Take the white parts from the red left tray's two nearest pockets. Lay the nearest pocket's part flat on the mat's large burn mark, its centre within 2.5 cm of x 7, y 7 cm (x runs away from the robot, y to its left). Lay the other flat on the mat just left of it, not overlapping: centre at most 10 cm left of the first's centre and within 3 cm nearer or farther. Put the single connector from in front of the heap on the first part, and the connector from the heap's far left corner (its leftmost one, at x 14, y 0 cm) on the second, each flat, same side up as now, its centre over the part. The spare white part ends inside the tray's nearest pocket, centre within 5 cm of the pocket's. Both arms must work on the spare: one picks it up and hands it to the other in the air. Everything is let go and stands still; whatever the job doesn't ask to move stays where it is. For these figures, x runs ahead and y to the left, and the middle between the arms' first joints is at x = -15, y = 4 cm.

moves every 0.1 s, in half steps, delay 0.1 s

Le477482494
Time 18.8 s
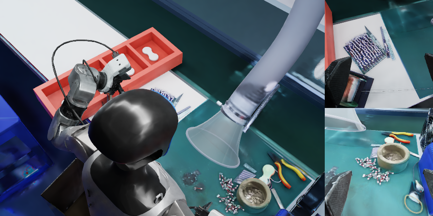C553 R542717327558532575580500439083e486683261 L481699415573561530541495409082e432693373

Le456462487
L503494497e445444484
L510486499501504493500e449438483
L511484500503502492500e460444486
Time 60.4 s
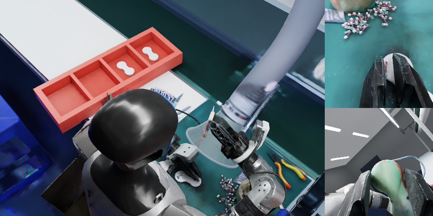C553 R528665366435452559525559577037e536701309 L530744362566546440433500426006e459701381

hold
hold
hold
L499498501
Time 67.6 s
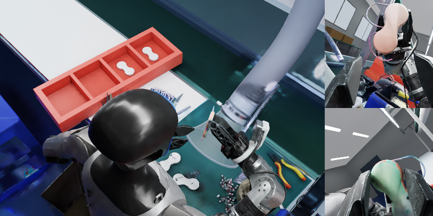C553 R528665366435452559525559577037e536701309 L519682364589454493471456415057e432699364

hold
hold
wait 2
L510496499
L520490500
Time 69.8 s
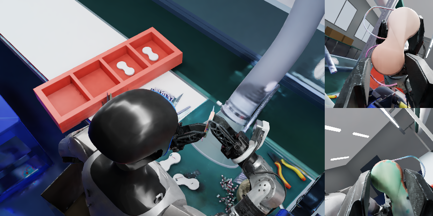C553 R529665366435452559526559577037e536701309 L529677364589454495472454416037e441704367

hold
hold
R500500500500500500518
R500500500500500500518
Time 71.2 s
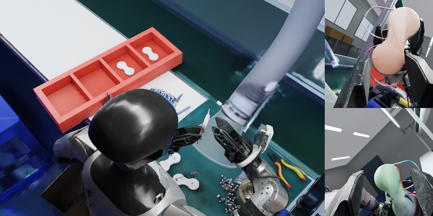C553 R531667363434452558525559577053e538701306 L525680364589455495472455415037e438703365

R530530465497502494500 L474524548497466508490
R507540468493502487495 L483528573496442518490
R486552469490502479495 L483534590496428524490
R462568467483504466489e489502429 L471542613493416532490
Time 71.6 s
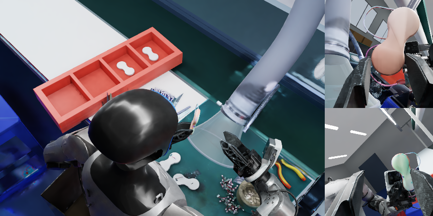C553 R535675356433458561529562573049e539701296 L520687375591465525504449414037e433702359

R448578462479504456492e482498419 L458546626493410535490
R442586462476504450487 L440552633488410540490e510516459
R441588463478504449491 L429554633486412540490e519518470
R449598471475508443486 L414552630481420541490
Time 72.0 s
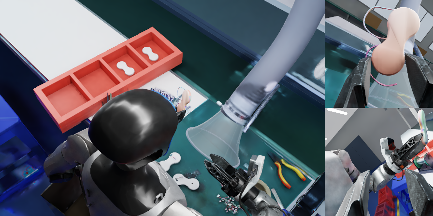C553 R525690349427486567546563563034e535701284 L511696398569489571557449436037e435704354

R455604477475510440490 L406550624480426539490
R468610493476512436484 L393548617476430535490
R477614503475514435489 L386550613473434532490
R489618511476516431486 L375550601467438530490
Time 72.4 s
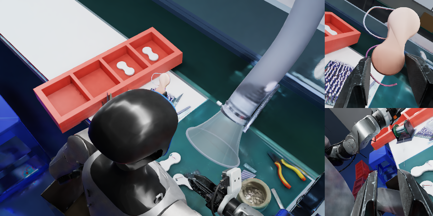C553 R518710347433523571570552549016e529700276 L495705419534511594587459474037e437705355

R494620514476518431491 L367546595465442527490e498492530
R501616518481518432489 L358542581462446524490e491486528
R501610521485518433495 L353540573459448521490
R501590524489516443500 L346538557455452517490
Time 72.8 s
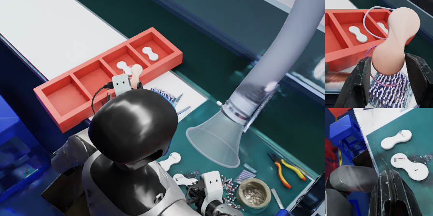C553 R518730350457554572590525535000e525701275 L472713433499535594595473511037e435703361

R501576524490514453500 L343534546455454511490
R501554521493510465500 L339534525452456505490
R500540517494506472500 L336536510449456503490
R500526511496504482500 L343532492449460497490
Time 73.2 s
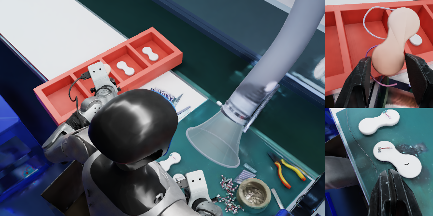C553 R518739353474565571595507529000e522703277 L449720438476557579591485538037e431697365

R500518506497502489500 L350528479449464491490
R501510501499502493500 L377528473456470490490
R501504499 L400526475465474490490e496486510
L434538481477482491490e511510506
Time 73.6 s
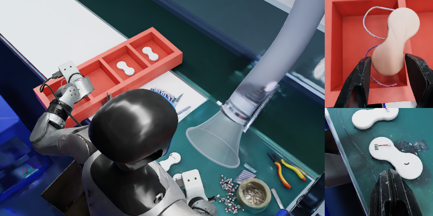C553 R518742354479568570596501528000e521704278 L425727434464577553581498558037e426691367

L451548487486488494490
L465556493493494501490
L479560498
L489552500
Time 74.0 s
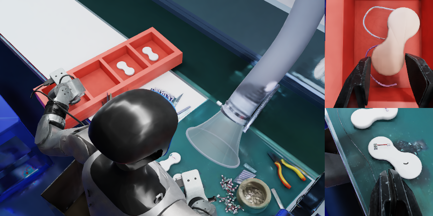C553 R518743354480568570596500528000e521704278 L420736432466583543578500563037e428693368

L487540501
L487522504
L487514501
L489504500
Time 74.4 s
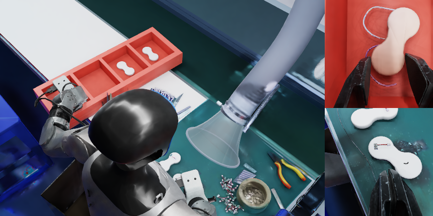C553 R518743354480568570596500528000e521704278 L419744432465583543578500563037e430695368

L492500500
L492498500
L492498500
L490498499
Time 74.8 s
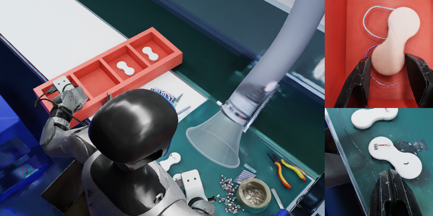C553 R518742354480568571596500528000e521704278 L419744432465583544578500563037e430695368

L490498499
L492498500
L493496499
L494496500
L496496501
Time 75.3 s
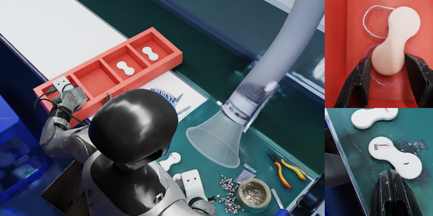C553 R518742354480568571596500528000e521704278 L419744432465583543578500563037e430695368

L499496501
L500496503
L500496503
L501498504
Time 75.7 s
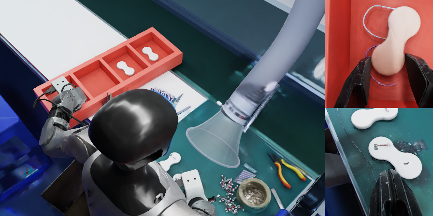C553 R518742354480568571596500528000e521704278 L418744431464583543578501563037e430695368

L503498503
hold
L501498501500500500514
L501500501500500500513
L501500501500500500510
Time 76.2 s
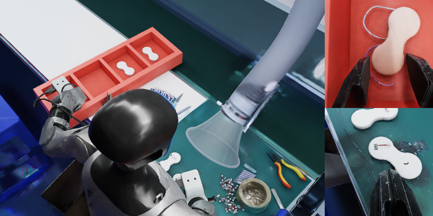C553 R518742354480568571596500528000e521704278 L418744431464583543578501563043e430695368

hold
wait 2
R499506504499502501500 L500492500
R496514507499504501500 L500482500
R496524510497506500500 L503456500
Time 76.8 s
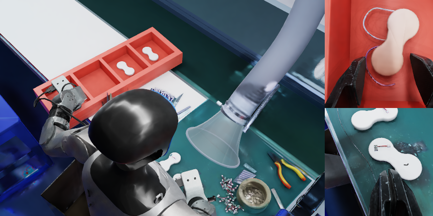C553 R517743355480567571596501527000e520704279 L418743432463583543577502563048e429694368

R496528510497506500500 L503436500
R497524508 L504424501
R500518508 L504422501
R504512510 L506436500e503498506
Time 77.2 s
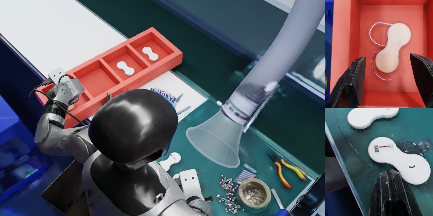C553 R517746356482568571597501524000e519705280 L417733432462582543577502564048e428692368

R504506510 L506450500e510506507
R504504510 L503470497
R503504511 L496480496
R506504511 L500490497
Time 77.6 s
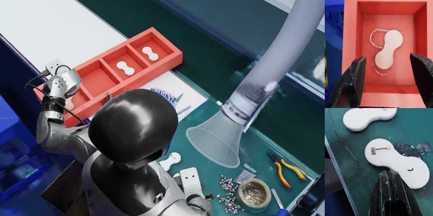C553 R517747359482568571597500524000e520706282 L418725432463583542577502564048e428692370

R506504511 L503494500
R506504509 L503496500e514514503
R506504509 Le516516504
R504504501
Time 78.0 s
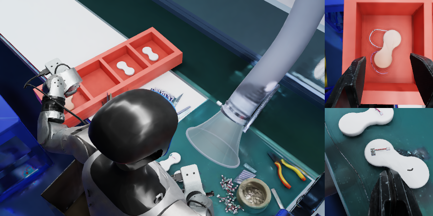C553 R518747361482568571597500524000e520706284 L419724433465583544578499563048e429692370

R501502496 L493502496
R500492486
R499484479
R504470470
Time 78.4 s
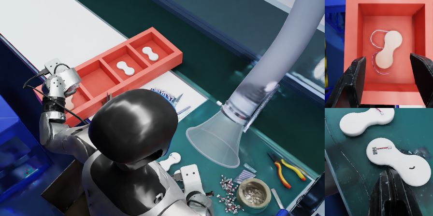C553 R518746360482568571597500524000e520706283 L418724432464583543578501563048e430693370

R509462466 Le514512503
R523460455 Le516514504
R533464448 L497502497
R544468439 L497502497
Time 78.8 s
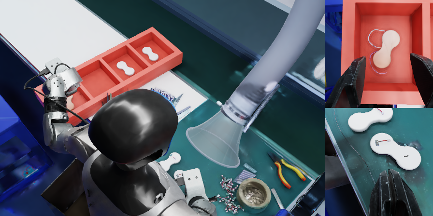C553 R520740353482569571597500524000e521703277 L418724432465583543578500563048e432694371

R548468441
R543470452
R538474462
R527482476
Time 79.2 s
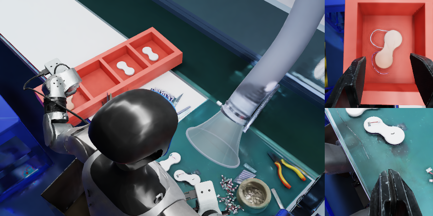C553 R526736343482569570597501524000e522698268 L418724432464583543578501563048e432694371

R520488483
R511494494
R507496496
R506500497
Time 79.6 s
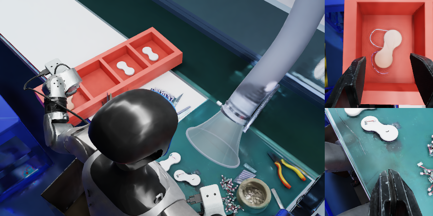C553 R528734340482568571597501524000e522695266 L418724432464583543578501563048e432695371

R506500497
R506500497
R507500496
R504500496
R503502497
hold
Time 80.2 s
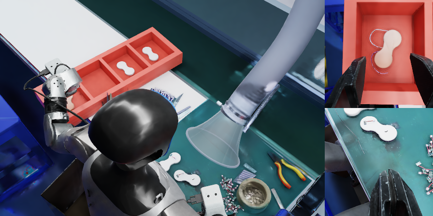C553 R529734340482568571597501524000e522695265 L418724432464583543578501563048e432695371

hold
R501502499500500500540
R501502499500500500540
R500500500500500500530
R499500499500500500510
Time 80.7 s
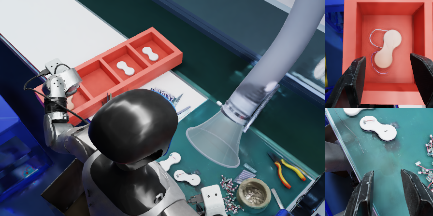C553 R529734340482568571597500524038e522695265 L418724432464583543578501563048e432695371

hold
hold
hold
hold
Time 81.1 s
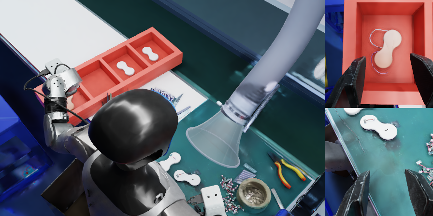C553 R529734340482568571597501524039e522695265 L418724432464583543578501563048e432695371

hold
hold
hold
hold
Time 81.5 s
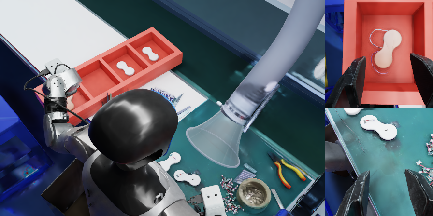C553 R529734340482568571597501524039e522695265 L418724432464583543578501563048e432695371

hold
hold
hold
hold
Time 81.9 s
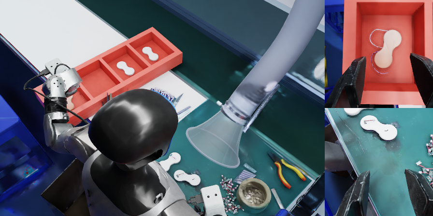C553 R529734340482568571597501524039e522695265 L418724432464583543578501563048e432695371

hold
hold
hold
hold
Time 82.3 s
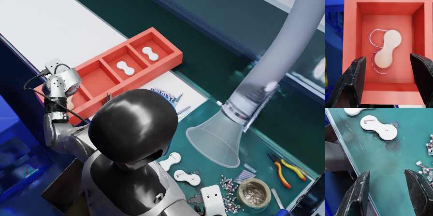C553 R529734340482568571597501524039e522695265 L418724432464583543578501563048e432695371

done
